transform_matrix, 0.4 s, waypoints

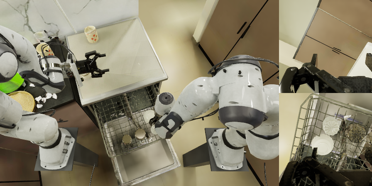R 143 -109 -57, 0 0 -100, -62 79 0, 88. L 377 188 228, 21 -98 0, -46 -10 -88, 88. Camera -191 17 1051, 42 0 -91, 0 -100 0
right matrix: -0.787 -0.616 0.001 0.143 -0.616 0.787 0.002 -0.109 -0.002 0.001 -1.000 -0.057; gripper: 0.088
left matrix: -0.861 -0.461 0.213 0.377 -0.187 -0.103 -0.977 0.188 0.472 -0.881 0.002 0.228; gripper: 0.088

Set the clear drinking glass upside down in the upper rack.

right matrix: -0.790 -0.614 0.000 0.143 -0.614 0.790 -0.004 -0.111 0.003 -0.003 -1.000 -0.048
left matrix: -0.861 -0.461 0.213 0.377 -0.187 -0.103 -0.977 0.188 0.473 -0.881 0.002 0.228
